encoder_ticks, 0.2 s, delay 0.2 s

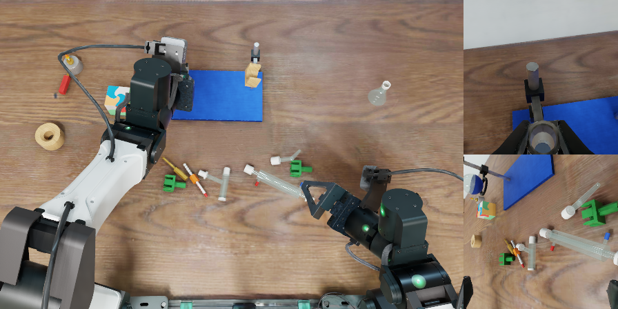R joints 11 32 15 -20 -24 48, 214 -140 142, 64 54 -55, -11 -64 -76, 92. L joints -17 93 53 11 -4 -2, 458 132 184, 86 -16 -49, -19 -98 -1, 20. Camera 31 33 906, 32 -1 -95, -1 -100 1
2175,2409,2221,1819,1770,2598,92,1856,3109,2653,2172,1999,2023,20

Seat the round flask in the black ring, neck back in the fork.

2175,2409,2221,1819,1770,2598,92,1856,3121,2648,2187,1999,2025,0
